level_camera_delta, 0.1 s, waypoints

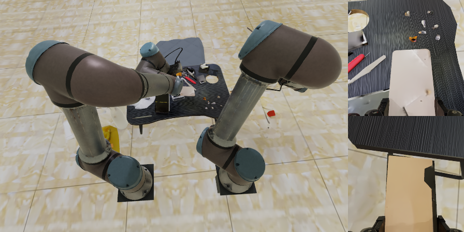R 416 933 679, -21 98 -5, -26 0 97, 71. L 4 853 642, 41 91 -2, -1 -2 -100, 63. Camera 930, -2 87 49, 100 2 0

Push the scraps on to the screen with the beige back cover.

R494499500501500499491 L531539504497499514490
